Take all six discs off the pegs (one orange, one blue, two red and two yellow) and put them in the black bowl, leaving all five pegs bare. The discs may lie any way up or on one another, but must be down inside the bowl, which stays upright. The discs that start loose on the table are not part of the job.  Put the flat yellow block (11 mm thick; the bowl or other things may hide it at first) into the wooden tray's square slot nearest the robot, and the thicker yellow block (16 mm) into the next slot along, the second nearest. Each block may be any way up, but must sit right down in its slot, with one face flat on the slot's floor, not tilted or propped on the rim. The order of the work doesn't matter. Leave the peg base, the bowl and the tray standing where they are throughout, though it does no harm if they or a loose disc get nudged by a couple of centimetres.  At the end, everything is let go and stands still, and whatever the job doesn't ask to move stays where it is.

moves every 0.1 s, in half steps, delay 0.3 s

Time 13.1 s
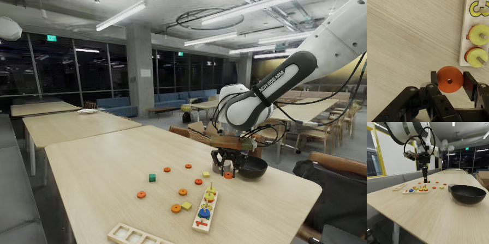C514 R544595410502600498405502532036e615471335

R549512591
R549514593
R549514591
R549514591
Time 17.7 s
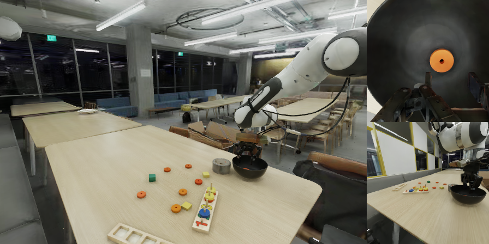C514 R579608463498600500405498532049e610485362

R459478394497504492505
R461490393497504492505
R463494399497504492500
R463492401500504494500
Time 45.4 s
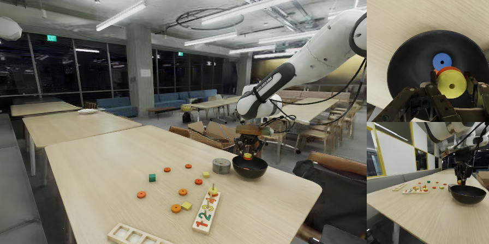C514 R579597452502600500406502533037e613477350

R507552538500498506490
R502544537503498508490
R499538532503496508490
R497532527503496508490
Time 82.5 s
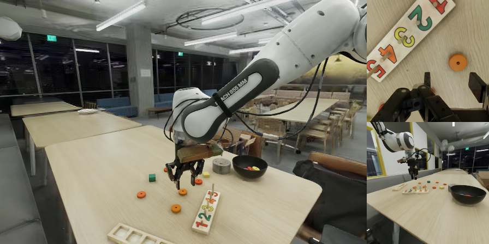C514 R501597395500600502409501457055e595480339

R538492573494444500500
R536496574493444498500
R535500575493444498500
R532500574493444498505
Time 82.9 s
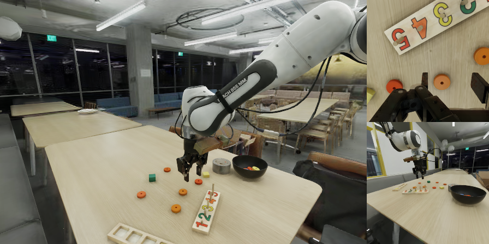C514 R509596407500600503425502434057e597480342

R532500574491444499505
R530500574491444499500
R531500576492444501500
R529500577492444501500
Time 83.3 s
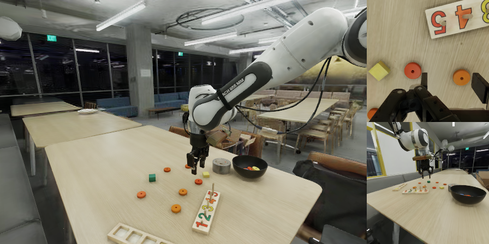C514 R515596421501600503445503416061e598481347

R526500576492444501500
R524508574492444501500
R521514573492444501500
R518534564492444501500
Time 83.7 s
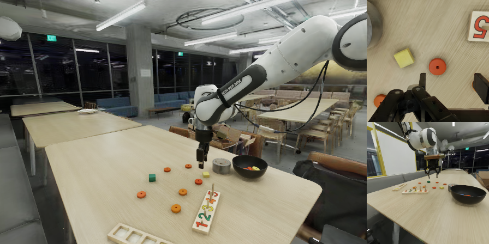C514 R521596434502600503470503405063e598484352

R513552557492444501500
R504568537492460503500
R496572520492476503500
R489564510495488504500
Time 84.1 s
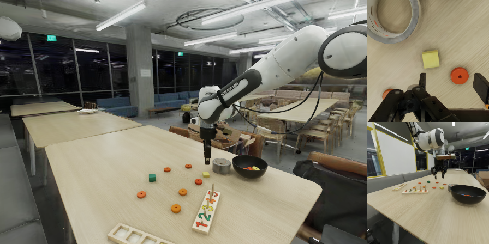C514 R527599446502600503497503400063e597488359

R485552505498492505500
R485540505498494505500
R486530503499496504500
R488522502499496504500
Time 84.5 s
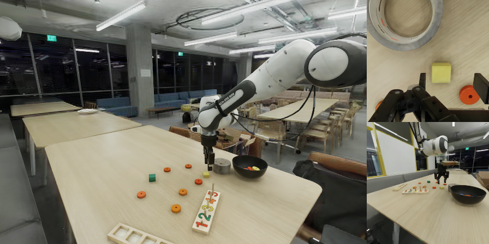C514 R529610450503600500508500400063e596493364

R488518502499496504500
R489518500499496504500
R489518500499496504500
R489518500499496504500
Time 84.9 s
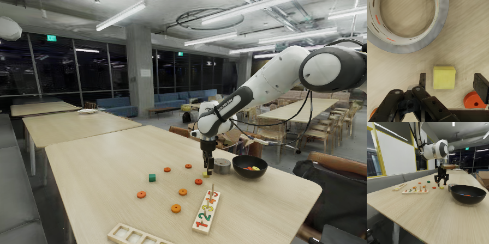C514 R529615450503600500509500400063e594496366

R491516499499496504500
R491510499
R491504499
R491500499
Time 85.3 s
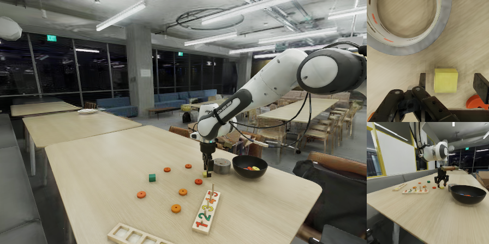C514 R528618450502600501509500400063e594497367

R491498499
R492498496
R494498496
R497500497
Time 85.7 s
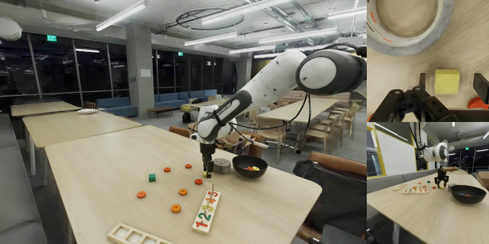C514 R528619450502600501510501400063e593498367

hold
hold
hold
hold
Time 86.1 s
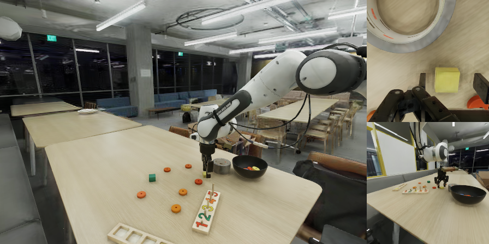C514 R527619450501600501511501401063e593498367

hold
hold
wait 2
R497500503500502500500
R493500505500506500500
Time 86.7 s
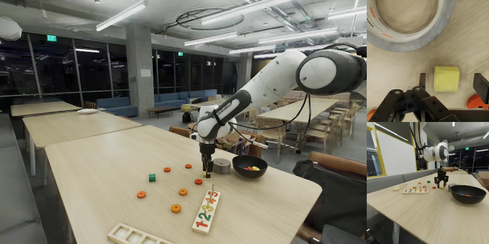C514 R527619450501600500511500401063e593498367

R494500506500506500460
R496500506499506498460
R496500506499504498460
R498500505499504498460
R499500503499504498460
R499500503499504498468
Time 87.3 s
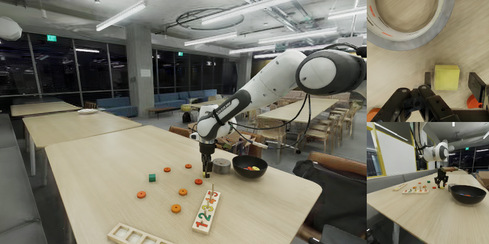C514 R527619450500600500510500401046e593498367

R499500503499504498470
R499500503499504498470
R499500503499504498470
hold
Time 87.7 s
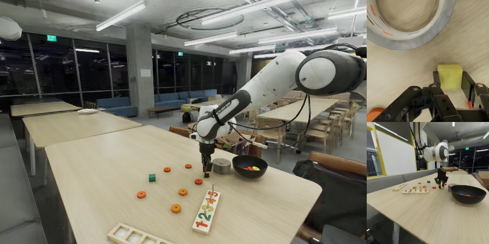C514 R526619450500600500510500401030e593498367

hold
hold
hold
R508488493496500495490
R514476487494500494490
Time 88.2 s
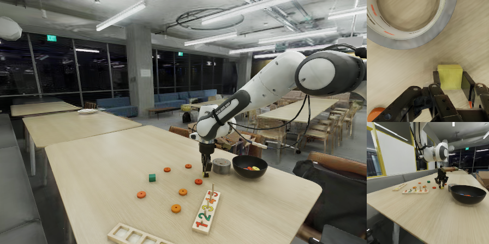C514 R526619451500600500509500400030e593498368

R513446489496500495490
R510416492
R508424493
R510442492
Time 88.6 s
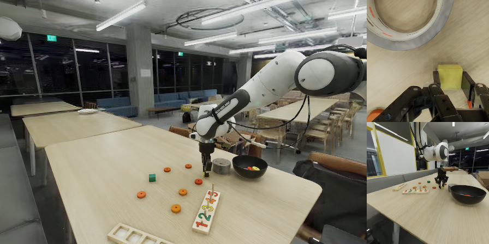C514 R527618450501600498508498400030e593498367

R511468490
R511488490
R511496490
R509498490
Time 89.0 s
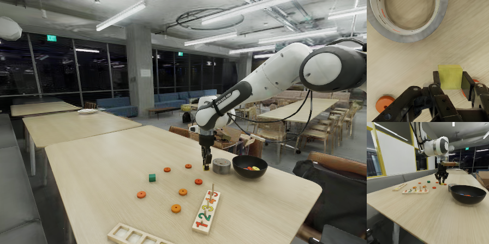C514 R526609451501600498508498400030e594496366

R509498490
R509498490
R509498490
R509498490
R509498490
R509498490
R508496493
R505496496
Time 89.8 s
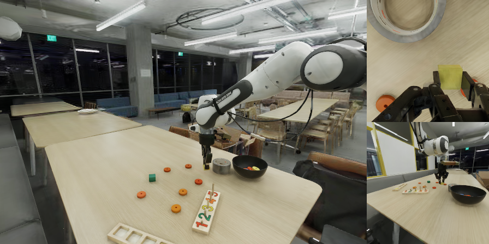C514 R527608450502600498508497400030e595495365

R504496499
R504496499
hold
hold
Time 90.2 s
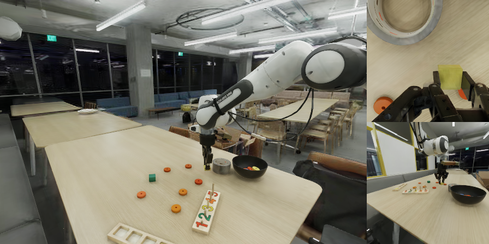C514 R527608449502600497508497400030e595494365

hold
R497472492
R494448487
R481436464500504500490
R470436445500506500490
R466448433500508500490
R462468422500510500490
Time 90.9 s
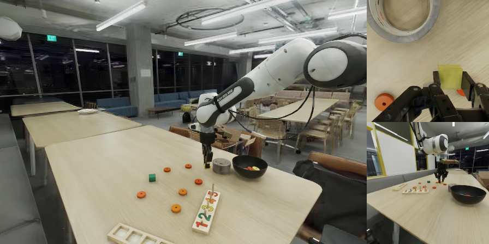C514 R527604449502600498508498400030e595493363

R460484416500512500490
R461496418500512500490
R458500417500512500490
R455500420501512502490
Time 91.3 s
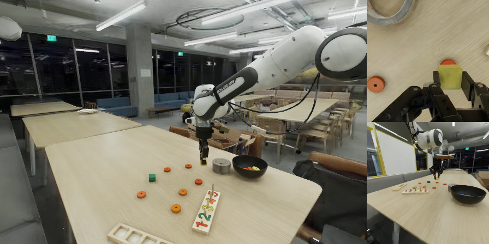C514 R521596439502600498504498400030e596488358

R455500425503512501490
R453500425503512503490
R450500424503512503490
R452500428505512502490
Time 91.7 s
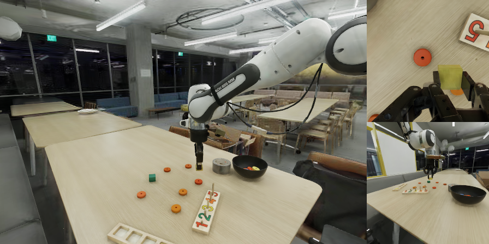C514 R515596426503600497497497400030e595486352

R452500428505512502490
R449500427506512504490
R452500430506510504490
R452500430505510502490
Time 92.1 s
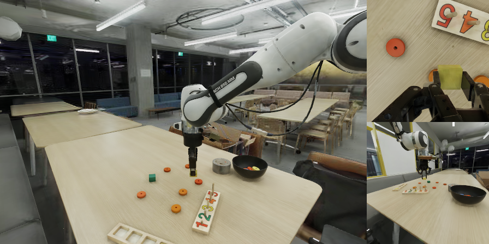C514 R508596414503600496491496400030e594484348

R452500428505512502490
R451500432505512502490
R448500431507510502490
R448500431507510502490
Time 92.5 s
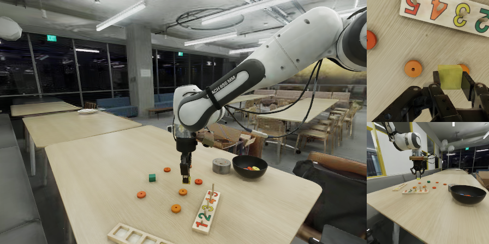C514 R501596401503600496485497401030e593483344

R449500433507510502490
R449500433506510504490
R447502432506512504490
R448502436505512502490
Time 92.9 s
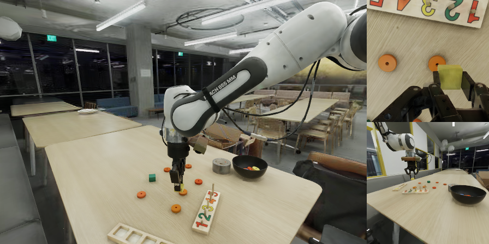C514 R494596389503600496478497402030e591483341

R447502434507512502490
R443504433507510502490
R442504436505510502490
R437514435505510502490
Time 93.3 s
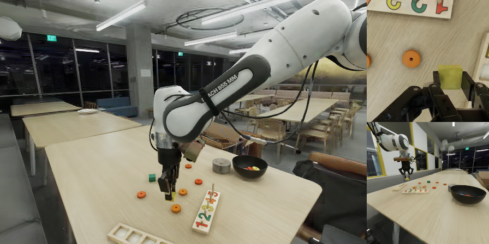C514 R487596376502600497472497404030e589483337

R432524439505512502490
R432530443505510502490
R437550458505508502490
R445562475503506503490
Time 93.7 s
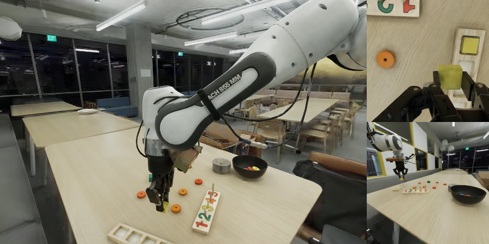C514 R482596364502600498466498406030e587483334

R454566489503504503490
R458562496
R461550499
R463540502
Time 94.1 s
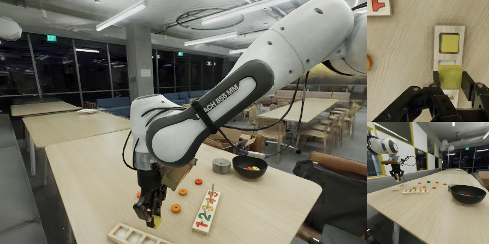C514 R477601355502600498462499408030e583485332

R466534506
R469530509
R472528510
R472528510
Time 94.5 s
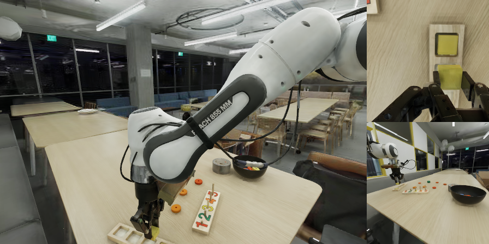C514 R476608354502600498461499408030e580488333

R472528510
R474526509
R474520509
R474516509
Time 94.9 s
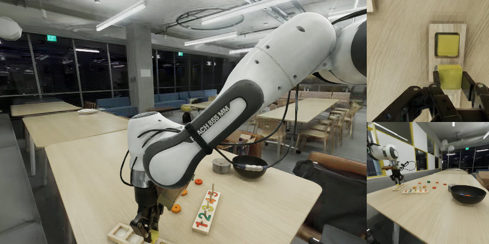C514 R476611354502600498461499408030e579489333

R474512511
R474510511
R474510511
R474510511
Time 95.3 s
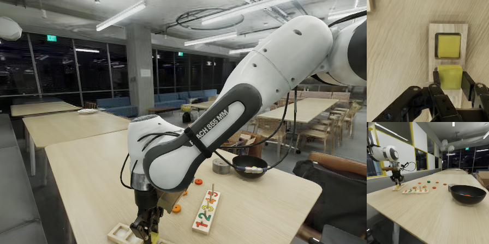C514 R475612354502600498461499408030e578490334

R474510511
R477510508
R482508504
R490504501
R496500499
hold
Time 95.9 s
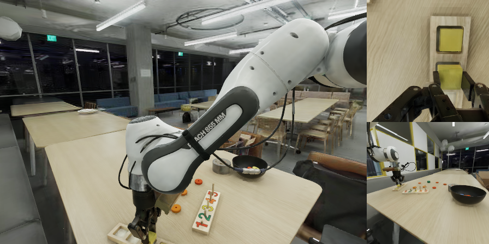C514 R473613355501600500461500408030e577491334

R501496497
R501496497
R503498497
R503498497
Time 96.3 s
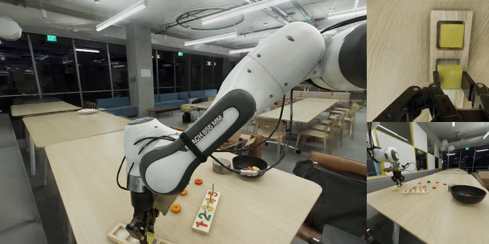C514 R472614355501600500461500408030e576492334

R504498499
R504498499
R504498499
R504498499
R504502501
R506508500
R506514500
R506518500
R504522501
R504518501
R504514501
R504508501
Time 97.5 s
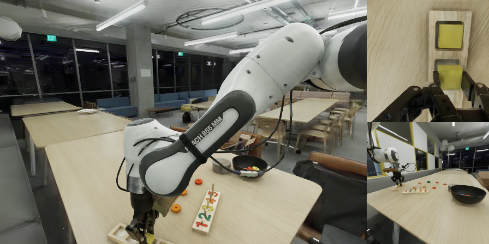C514 R472615355501600500461500408030e575493334

R504504501
R504504501
R504504501
R504504501
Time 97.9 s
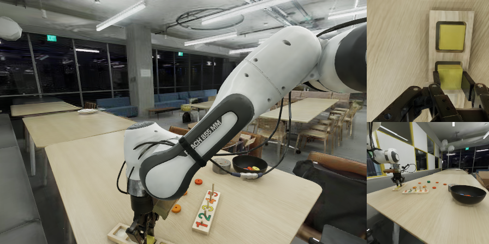C514 R472617355501600499461500408030e575493335

R504504501
R506504498
R504502499
R504502499
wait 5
R502498499500500500514
R502498499500500500514
R502498499500500500514
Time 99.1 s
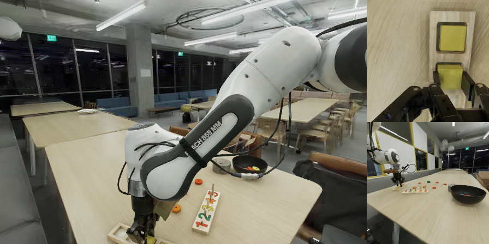C514 R472617355501600499461500408030e575493335

R502498499500500500513
R502498499500500500506
hold
hold
